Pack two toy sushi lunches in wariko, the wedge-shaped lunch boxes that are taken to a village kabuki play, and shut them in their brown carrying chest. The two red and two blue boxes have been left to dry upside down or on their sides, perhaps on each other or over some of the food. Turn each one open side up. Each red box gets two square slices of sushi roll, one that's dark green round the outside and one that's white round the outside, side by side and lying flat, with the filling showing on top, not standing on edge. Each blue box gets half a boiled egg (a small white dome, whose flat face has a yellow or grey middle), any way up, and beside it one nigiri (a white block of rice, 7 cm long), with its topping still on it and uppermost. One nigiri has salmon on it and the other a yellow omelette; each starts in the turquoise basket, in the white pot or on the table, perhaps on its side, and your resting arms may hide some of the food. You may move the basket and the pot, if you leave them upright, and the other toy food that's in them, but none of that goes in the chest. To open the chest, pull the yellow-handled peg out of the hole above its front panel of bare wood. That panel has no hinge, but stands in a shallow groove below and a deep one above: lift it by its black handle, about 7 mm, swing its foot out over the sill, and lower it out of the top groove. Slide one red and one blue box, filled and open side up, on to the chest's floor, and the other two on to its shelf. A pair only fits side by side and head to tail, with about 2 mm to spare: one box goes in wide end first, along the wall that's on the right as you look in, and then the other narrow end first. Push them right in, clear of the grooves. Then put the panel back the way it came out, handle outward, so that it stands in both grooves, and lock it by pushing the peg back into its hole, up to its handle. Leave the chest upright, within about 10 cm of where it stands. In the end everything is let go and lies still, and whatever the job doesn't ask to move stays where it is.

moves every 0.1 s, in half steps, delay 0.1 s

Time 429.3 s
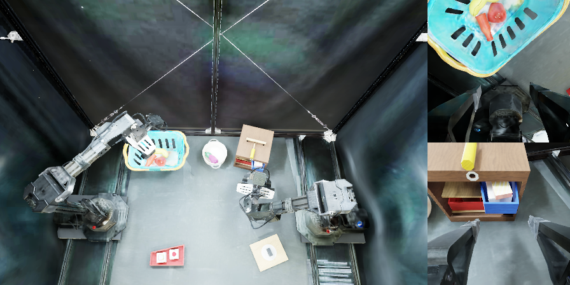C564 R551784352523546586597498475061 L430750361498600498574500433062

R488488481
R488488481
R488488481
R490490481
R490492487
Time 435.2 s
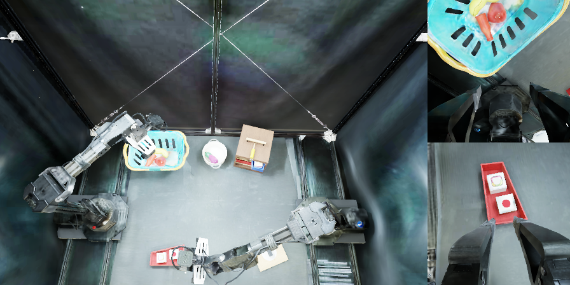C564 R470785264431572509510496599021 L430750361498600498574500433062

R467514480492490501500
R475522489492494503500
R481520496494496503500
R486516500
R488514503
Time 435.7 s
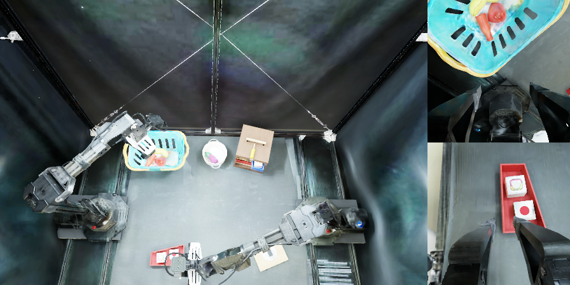C564 R466789259432573501501499600021 L430750361498600498574500433062

R491514505
R493512507
R493512507
R495516509
R497520508
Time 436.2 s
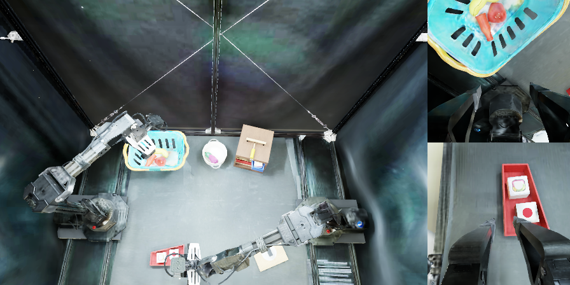C564 R465792259431572500500500600021 L430750361498600498574500433062

R497520508
R497518508
R497510508
R499508508
R499504508
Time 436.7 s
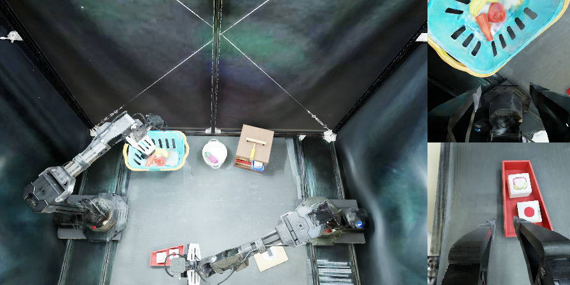C564 R464794259431572501500500600021 L430750361498600498574500433062

R499504508
R497502508
R497502508
R497502508
R497502508
R497502508
R497502506
hold
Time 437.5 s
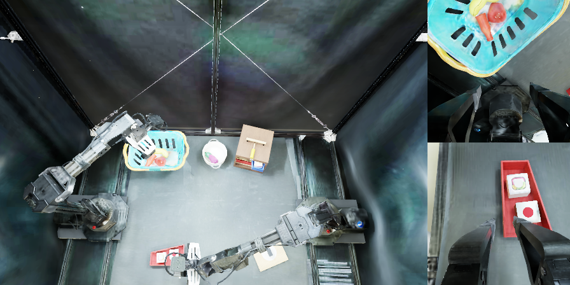C564 R464794260431572501501500600021 L430750361498600498574500433062

hold
hold
R496520502
R492534501
R492532501
R492528501
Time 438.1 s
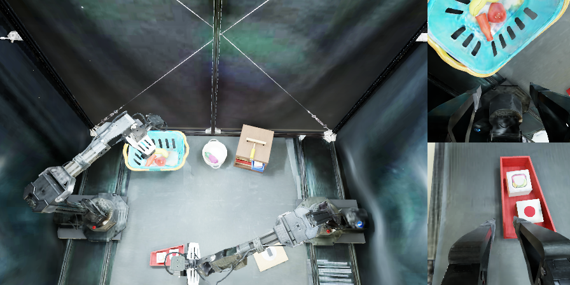C564 R464798260431573500502501600021 L430750361498600498574500433062

R492518501
R494516501
R494510501
R498512502
R500512500
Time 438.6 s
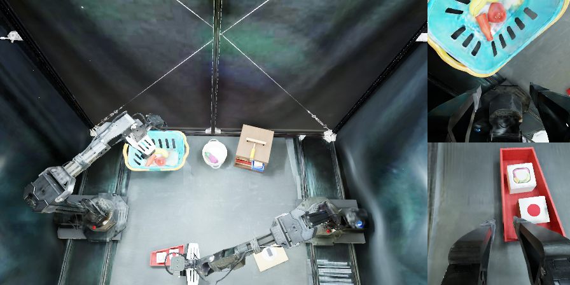C564 R463803260431572500502501600021 L430750361498600498574500433062

R500514500
R502518500
R502512500
R502506500
hold
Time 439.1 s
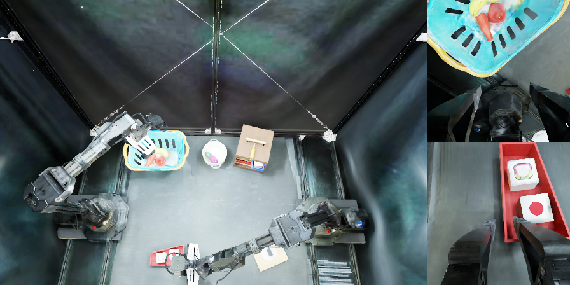C564 R463806260431572500502501600021 L430750361498600498574500433062

hold
hold
R502502500502498500479
R502500500500498500479
R502500500500498500491
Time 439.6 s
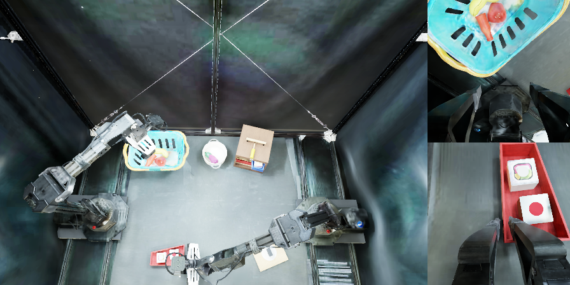C564 R463806260431572500501501600006 L430750361498600498574500433062

hold
hold
hold
R504470504502502500499
R507440507502504500499
R521432528500520500498
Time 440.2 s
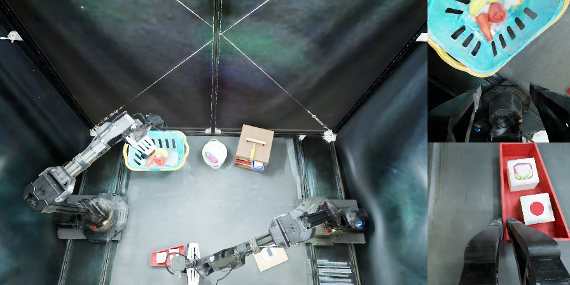C564 R464806261431573501502500600002 L430750361498600498574500433062

R533432543498532504498
R541444556498542504498
R543456558500542504498
R545460555503542506498
R547460555503542506498
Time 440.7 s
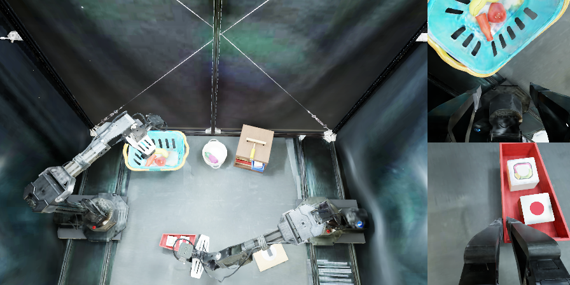C564 R472799273436574520530501595002 L430750361498600498574500433062

R547462557502542504498
R547462557502542504498
R545466559502542504498
R547468561502542504498
R548468565502544504498
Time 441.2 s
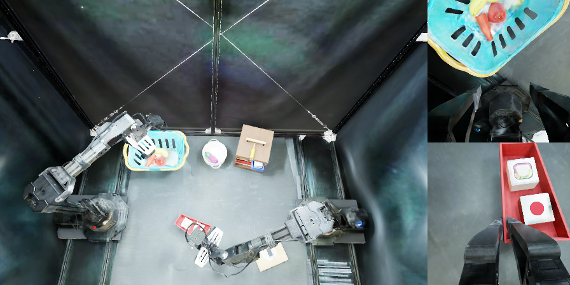C564 R483796287446574540560500580002 L430750361498600498574500433062

R548468565502544504498
R548470571502546504498
R549470573502548504498
R548472571502548504498
R548474571502548502498
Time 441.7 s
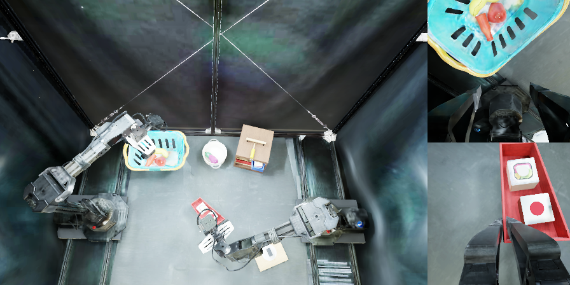C564 R494793300462573557583500556002 L430750361498600498574500433062

R550474571502546502498
R553474572502546502498
R552474571502546502498
R552476569502548502498
R552476569502548502498
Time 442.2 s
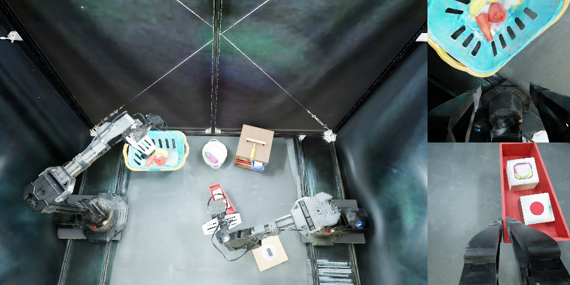C564 R505790315484573567597500524002 L430750361498600498574500433062

R552476569502548502498
R552474569502546504498
R552476569502546502498
R550476567502546502498
R550478565502546502498
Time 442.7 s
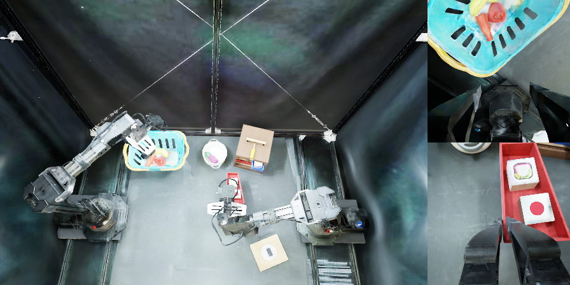C564 R517788329508573568599499490002 L430750361498600498574500433062

R529478543502530504498
R510480519502514504498
R496482504
R494484499
R494484501
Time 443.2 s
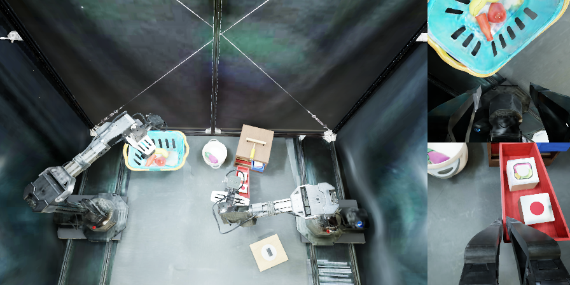C564 R523787336519572566596499474002 L430750361498600498574500433062

R494484501
R494484501
R494484501
R494484501
R494486501
R494488501
R494488501
R494488501
R494488501
R494490501
R494490501
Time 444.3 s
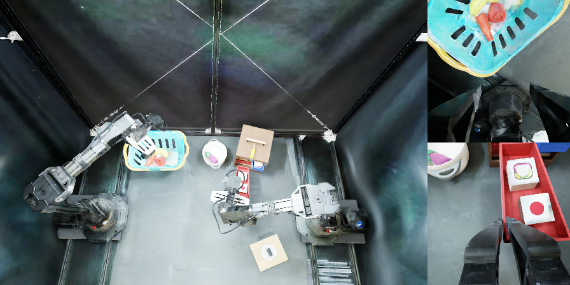C564 R523786337519572566596500473002 L430750361498600498574500433062

R496492498
R496492498
R496492498
R498492498
R498492498
R498494498
R498496498
R498494498
R498496498
R498496498
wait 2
